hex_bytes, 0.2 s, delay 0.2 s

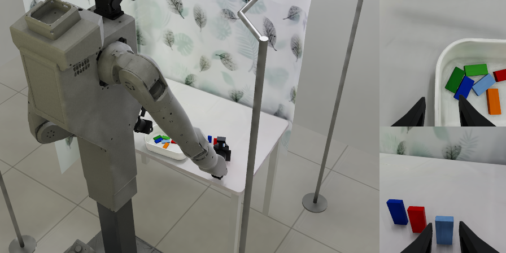R 162 1885 2020, 14 13 98, 99 1 -14, 29. L -210 1841 2085, 35 77 53, 90 -12 -42, 36. Base. Camera 1922, 0 66 75, 100 0 0

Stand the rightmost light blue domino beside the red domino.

8697D170A7DB80280C98F86880F7068058067FA728800800800
